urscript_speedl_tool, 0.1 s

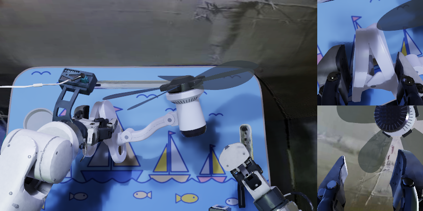R 146 967 227, -57 -2 82, -26 -94 -21, 59. L -120 984 295, 34 80 50, 94 -24 -25, 58. Camera 1148, 0 95 32, 100 0 0

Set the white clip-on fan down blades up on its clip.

speedl(in_tool([-0.115, -0.051, -0.054, 0.05, -0.08, 0.32]), a=5) # right
rq_move(133) # right
speedl(in_tool([-0.002, -0.069, -0.042, 0.26, 0.39, 0.23]), a=5) # left
rq_move(219) # left
